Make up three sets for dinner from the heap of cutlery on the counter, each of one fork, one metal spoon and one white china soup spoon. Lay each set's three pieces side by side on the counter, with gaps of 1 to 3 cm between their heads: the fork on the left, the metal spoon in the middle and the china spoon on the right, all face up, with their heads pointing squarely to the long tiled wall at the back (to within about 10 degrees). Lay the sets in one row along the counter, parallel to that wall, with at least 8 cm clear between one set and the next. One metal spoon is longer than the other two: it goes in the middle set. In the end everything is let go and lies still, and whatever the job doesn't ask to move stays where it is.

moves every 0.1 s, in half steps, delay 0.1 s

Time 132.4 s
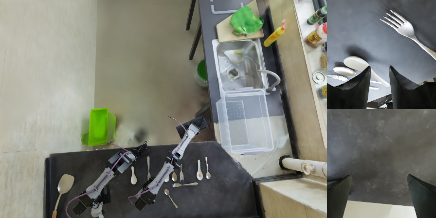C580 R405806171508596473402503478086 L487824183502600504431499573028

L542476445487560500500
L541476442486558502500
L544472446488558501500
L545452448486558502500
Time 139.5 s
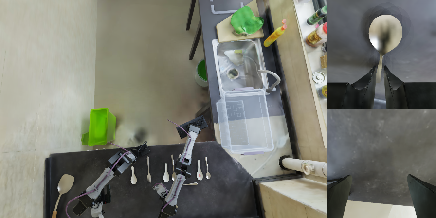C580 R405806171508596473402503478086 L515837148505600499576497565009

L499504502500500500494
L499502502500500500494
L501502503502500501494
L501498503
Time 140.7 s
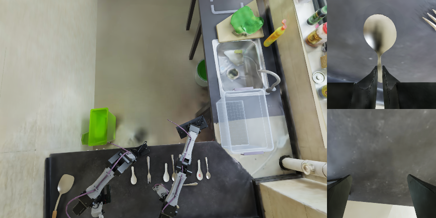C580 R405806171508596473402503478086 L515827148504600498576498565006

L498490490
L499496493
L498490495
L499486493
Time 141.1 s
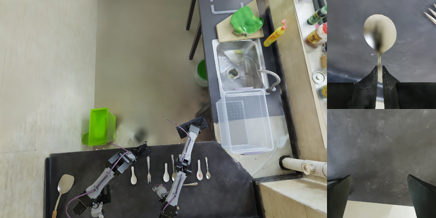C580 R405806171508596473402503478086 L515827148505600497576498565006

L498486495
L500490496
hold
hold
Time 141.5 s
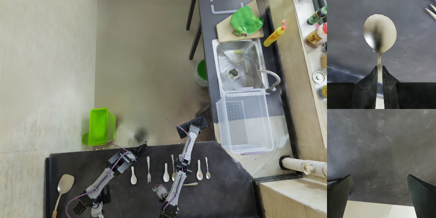C580 R405806171508596473402503478086 L515825147504600495576500565006

hold
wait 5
L498504504502496501494
L497508507502490501494
L488508516502476501494
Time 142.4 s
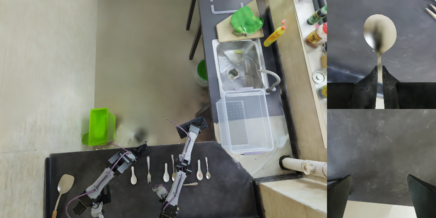C580 R405806171508596473402503478086 L515825147504600495576500565006

L477508524501464503494
L470506530498452504494
L466504533497446505494
L469506536497442505494
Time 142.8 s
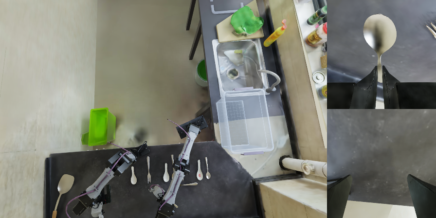C580 R405806171508596473402503478086 L511825150504600496566500575006

L473506538499440506494
L475488543499438506494
L470462534493438510494
L467460531490436511494
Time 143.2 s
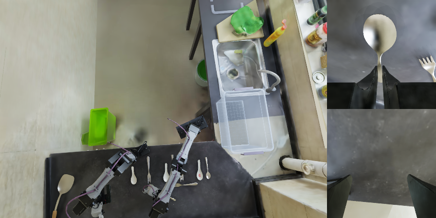C580 R405806171508596473402503478086 L506831156506600499544498590006

L464462529491436514494
L463470531494438513494
L461474530494438513494
L460490532497438512494
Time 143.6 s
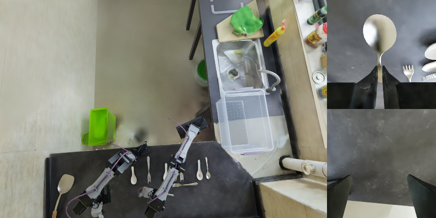C580 R405806171508596473402503478086 L501827160503600495518504598006

L462504537501438512494
L463510540504438511494
L461506539504438511494
L463506540504438511494
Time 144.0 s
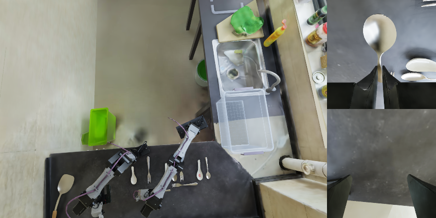C580 R405806171508596473402503478086 L495826166501600494488506599006

L461506539504438511494
L461506539504438511494
L463502540506438510494
L462488542504438511494
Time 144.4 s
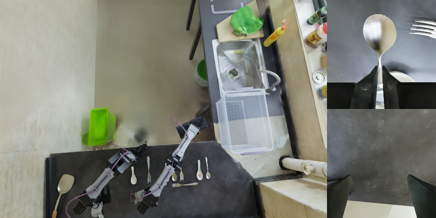C580 R405806171508596473402503478086 L489830171500600496461504592006

L458480535498438513494
L458482535499440511494
L461476539502440510494
L460466536499438511494
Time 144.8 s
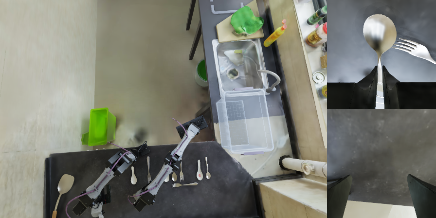C580 R405806171508596473402503478086 L484831176500600497441503581006

L459466534499438511494
L460466536498438508494
L458468535498438508494
L460468536498438508494
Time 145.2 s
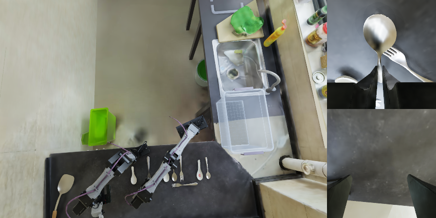C580 R405806171508596473402503478086 L478832181500600497421501562006

L463468535499438506494
L462466533497438505494
L463464531497438505494
L461464530496438505494
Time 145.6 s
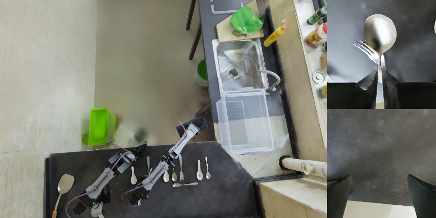C580 R405806171508596473402503478086 L472832187500600498408501538006

L462464528496438505494
L463468526495438502494
L465470523493440501494
L469484514491450500494
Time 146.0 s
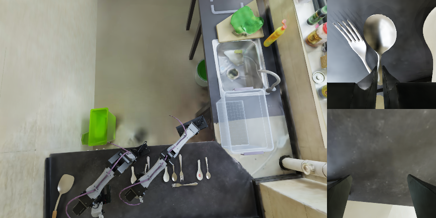C580 R405806171508596473402503478086 L466831193502600499400502509006

L479502507494460499494
L490506502496470498494
L500510500499480497494
L504508497497486496494
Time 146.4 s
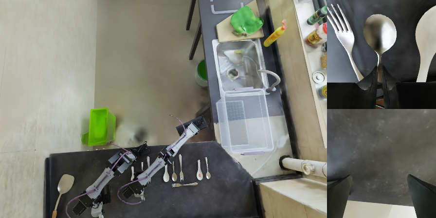C580 R405806171508596473402503478086 L463832195503600499400503495006

L505514498500492496494
L505514498500494496494
L505516498500494496494
L505520498500496496494
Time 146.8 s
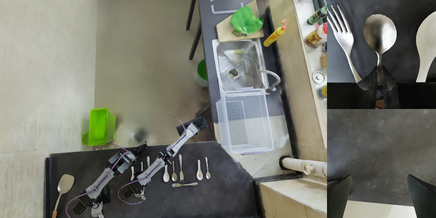C580 R405806171508596473402503478086 L462833195503600499400503493006

L505522498500496496494
L507522499500496496494
L510520503501496494494
L510512503501496494494
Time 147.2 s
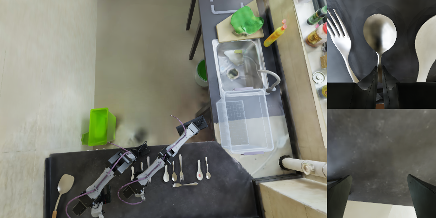C580 R405806171508596473402503478086 L462835195503600499400503493006

L507506499
L505506498
L504506497
L503504499
L504504500
